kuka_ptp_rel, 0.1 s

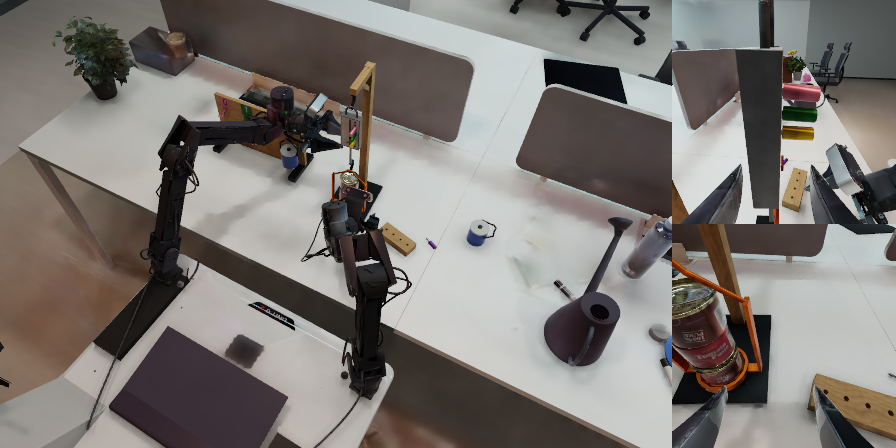R joints 43 97 45 22 35 17, 387 -84 103, 89 5 -45, 7 -100 2, 65. L joints -15 113 86 26 69 3, 447 12 286, 8 -100 -1, -100 -8 2, 46. Camera -399 -448 1189, 53 30 -80, 49 -87 0

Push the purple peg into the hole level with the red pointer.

R: PTP_REL {A1 -3.95, A2 -1.95, A3 -4.14, A4 3.55, A5 -5.87, A6 -3.44}
R: GRIP(66.4)
L: PTP_REL {A1 -0.15, A2 -0.10, A3 -0.21, A4 0.16, A5 -0.14, A6 -0.01}
